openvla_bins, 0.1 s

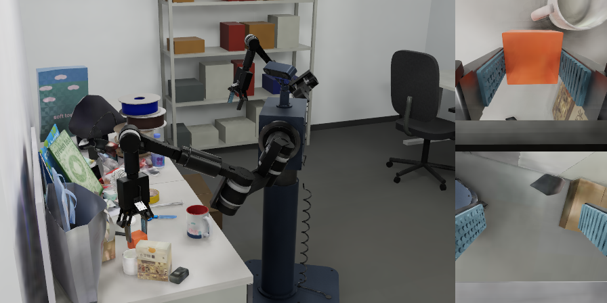R 33 -240 2721, -29 88 37, -49 -47 74, 84. L -297 272 1669, 0 94 34, -76 22 -61, 49. Base. Head 50 37. Camera 911, 0 -94 -34

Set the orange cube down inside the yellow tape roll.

128 128 128 128 128 128 255 128 126 128 128 128 128 137 128 128 128 128 128
